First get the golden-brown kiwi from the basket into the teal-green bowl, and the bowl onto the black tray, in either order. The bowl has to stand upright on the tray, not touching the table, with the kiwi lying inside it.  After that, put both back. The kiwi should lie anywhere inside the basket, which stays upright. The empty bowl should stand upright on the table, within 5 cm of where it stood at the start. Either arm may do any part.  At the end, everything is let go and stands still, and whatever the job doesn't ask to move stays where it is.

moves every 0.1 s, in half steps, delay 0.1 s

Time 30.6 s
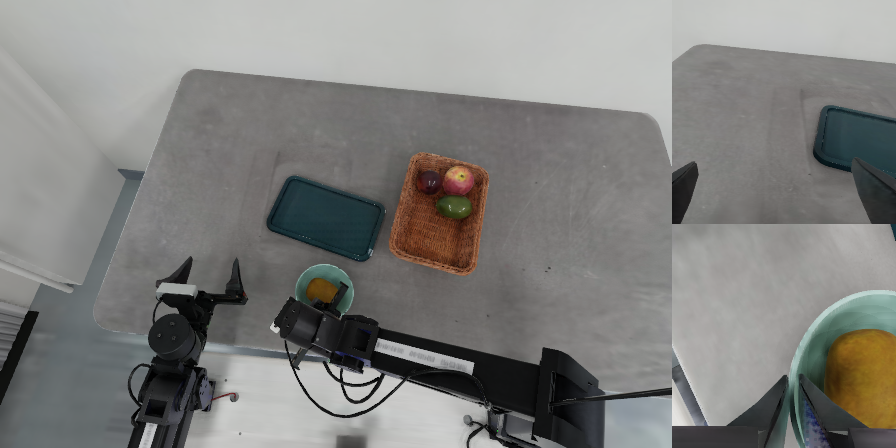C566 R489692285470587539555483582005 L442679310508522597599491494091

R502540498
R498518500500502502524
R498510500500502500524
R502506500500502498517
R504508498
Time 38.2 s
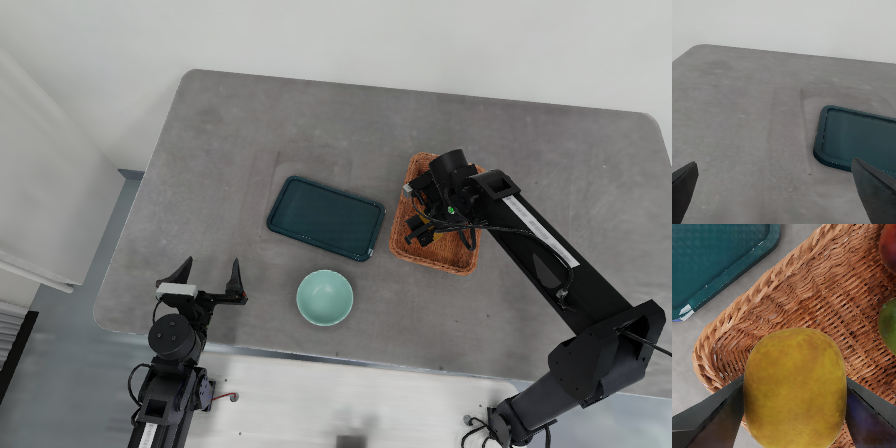C566 R553681331492597521585495553053 L442679310508522597599491494091

R542536527502518498490
R551548532502522498490
R534558521502516498490
R513568509502506500490
R500560504
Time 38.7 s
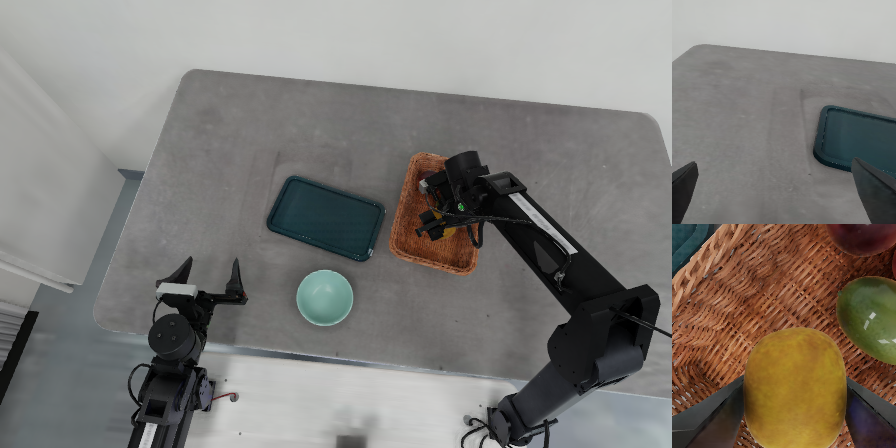C566 R561691335496597522590494543053 L442679310508522597599491494091

R498546506
R498538506
R498526504502502502517
R500512502500502500517
R500502502500502502512
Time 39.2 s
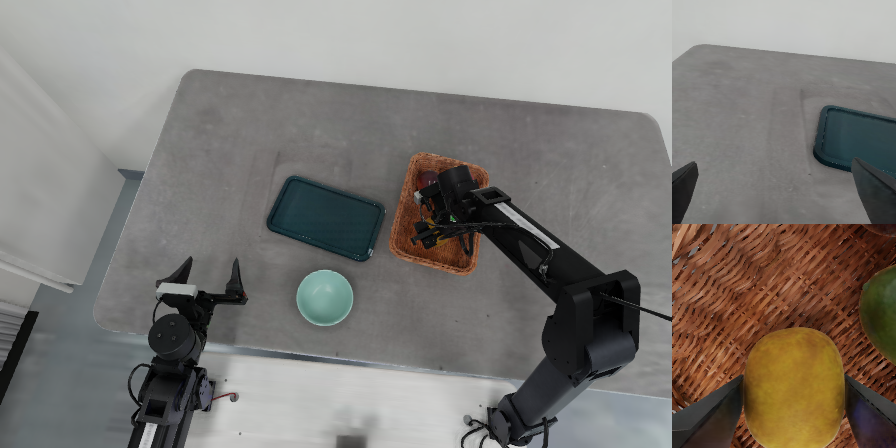C566 R561700336496597522590494543062 L442679310508522597599491494091

R500502500
hold
hold
hold
R500470500
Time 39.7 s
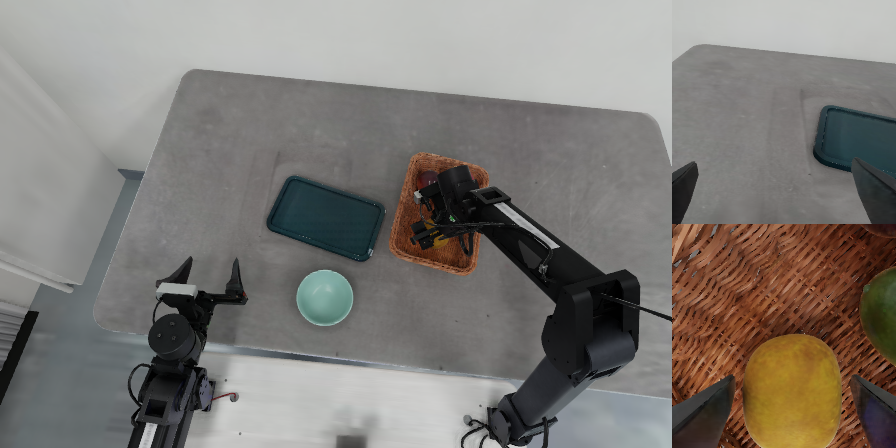C566 R561700336496597522590494542068 L442679310508522597599491494091

R502440500
R503408490
R504396478
R508406469
R509420465
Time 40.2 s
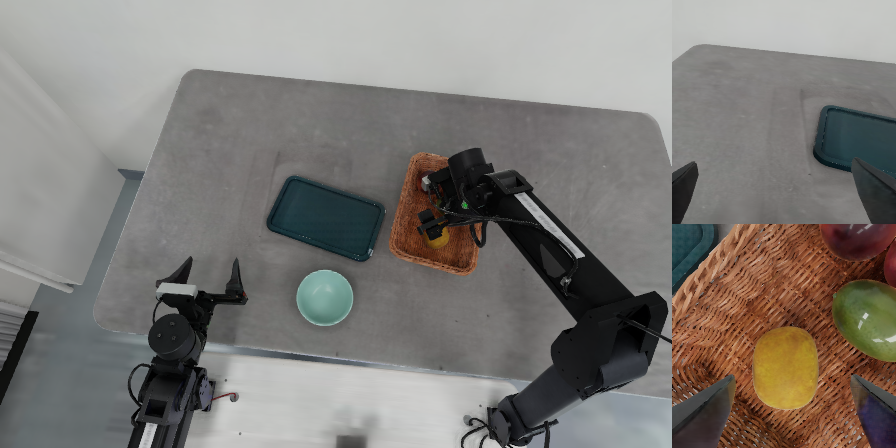C566 R561683335495597524591494542068 L442679310508522597599491494091

R506458473
R503484486
R502500494
hold
hold
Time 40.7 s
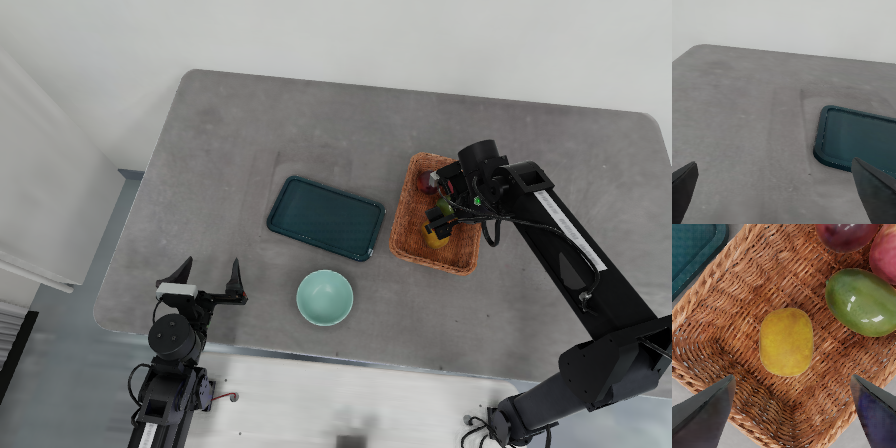C566 R562676332495597523591495542068 L442679310508522597599491494091

hold
hold
hold
hold
hold
hold
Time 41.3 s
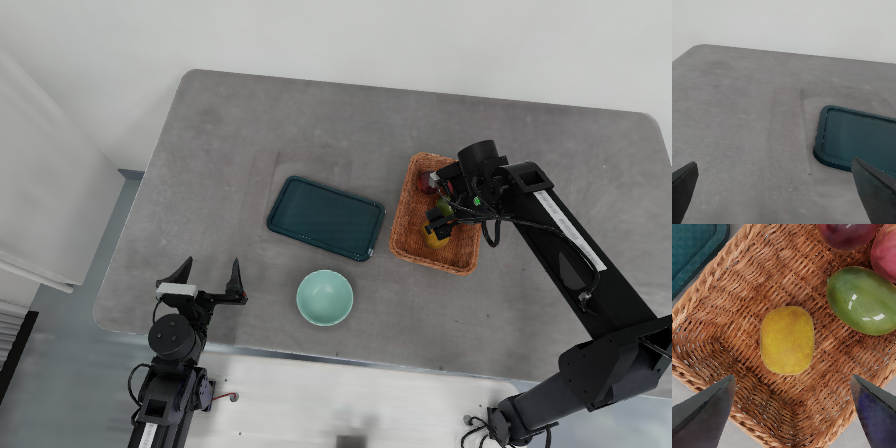C566 R562676331495597522591495542068 L442679310508522597599491494091

hold
hold
hold
hold
hold
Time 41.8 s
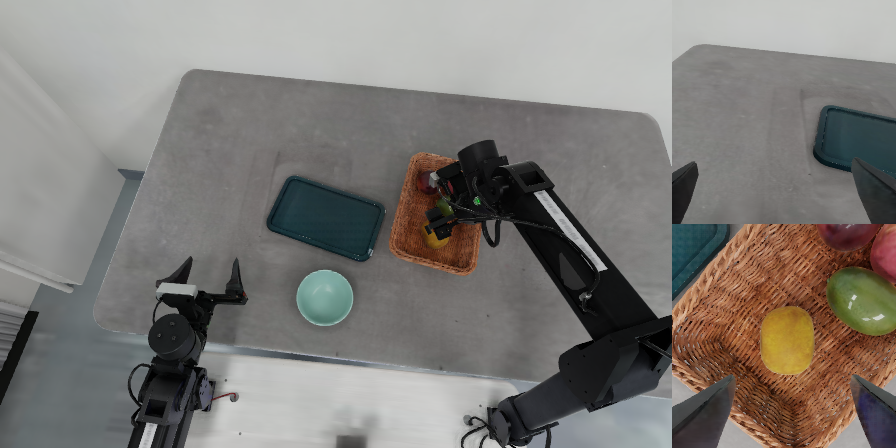C566 R562676331495597522591495542068 L442679310508522597599491494091

hold
hold
hold
hold
hold
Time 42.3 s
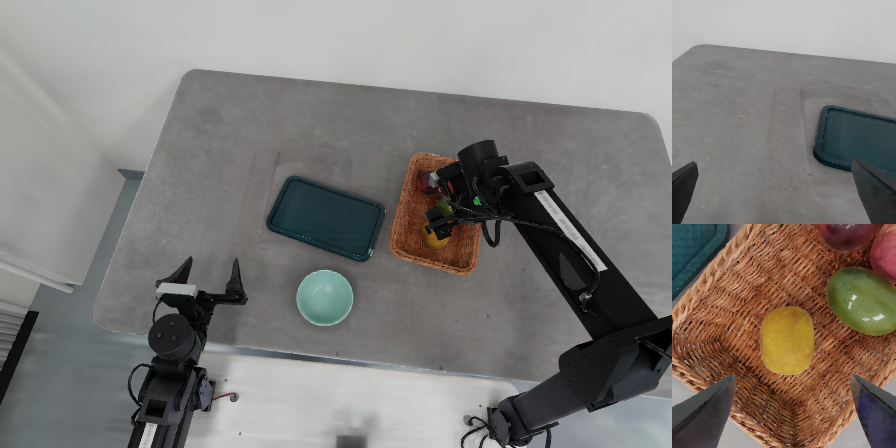C566 R562675331495597522591495542068 L442679310508522597599491494091

done
